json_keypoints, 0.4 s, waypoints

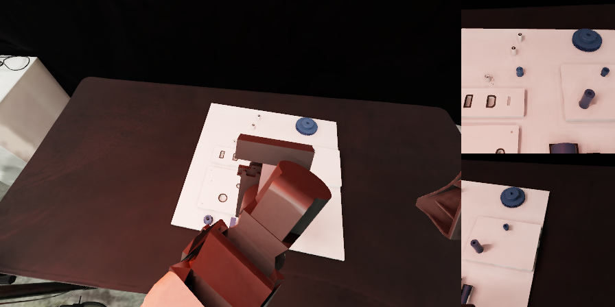R 332 -252 221, 75 0 -66, -1 -100 -2, 28. L 385 -24 126, 79 -19 -58, -21 -98 3, 6. Camera 225 38 528, 53 0 -85, 1 -100 1
{"right": {"points": [241.5, -252.9, 300.0, 331.8, -228.6, 221.1, 331.2, -276.4, 220.2]}, "left": {"points": [290.0, -0.9, 195.5, 382.3, -36.4, 126.3, 387.8, -10.9, 125.5]}}

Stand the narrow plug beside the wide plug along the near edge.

{"right": {"points": [241.3, -252.9, 300.2, 331.6, -228.6, 221.3, 331.0, -276.4, 220.4]}, "left": {"points": [249.1, -13.4, 168.3, 344.0, -42.8, 100.4, 347.5, -23.1, 99.6]}}
